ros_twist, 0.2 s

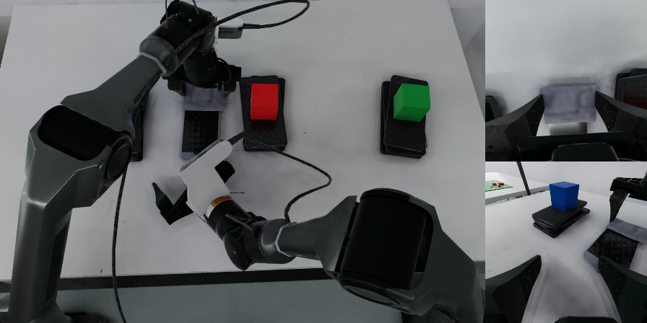R 271 115 22, 69 57 -45, 64 -77 1, 93. L 448 71 22, 11 0 -99, -5 -100 0, 81. Camera -13 11 728, 40 -2 -92, -2 -100 1

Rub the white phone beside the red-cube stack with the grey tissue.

right_twist: {linear: {x: 0.000, y: 0.000, z: 0.000}, angular: {x: 0.00, y: 0.00, z: 0.00}}
right_gripper: {position: 0.094}
left_twist: {linear: {x: -0.090, y: 0.015, z: -0.009}, angular: {x: 0.00, y: 0.00, z: 0.00}}
left_gripper: {position: 0.077}
